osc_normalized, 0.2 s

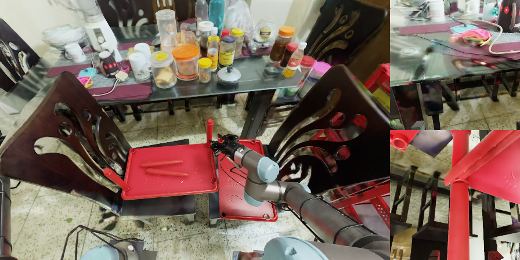R 506 -69 241, 70 55 -45, -63 78 -3, 51. L 374 703 436, 85 1 -52, 0 -100 -2, 87. Camera 61 -20 909, 60 6 -80, 6 -100 -3

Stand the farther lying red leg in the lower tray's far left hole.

[-0.051, 0.138, 0.041, -0.266, 0.107, 0.127, -0.16, 0.000, 0.000, 0.000, 0.000, 0.000, 0.000, -0.99]
